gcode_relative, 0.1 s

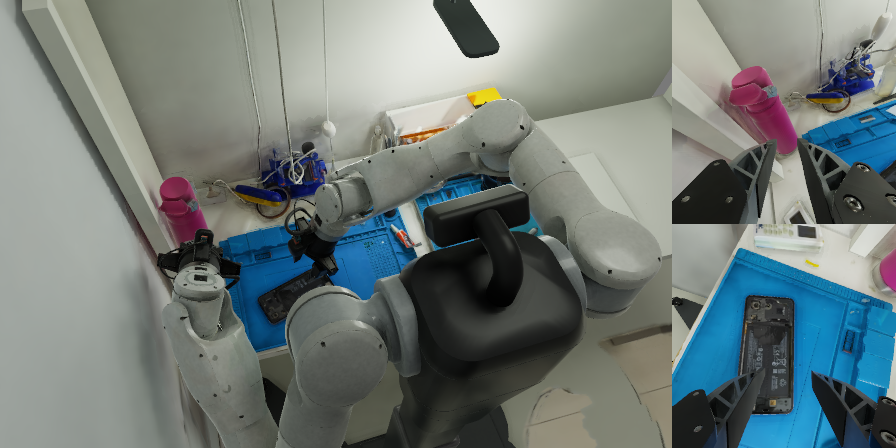R 345 168 64, -1 38 -92, 96 27 10, 49. L 360 370 227, 82 -5 -57, -26 -92 -28, 22. Camera -252 271 1168, 52 -15 -84, -28 -96 0

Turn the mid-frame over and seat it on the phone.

M2
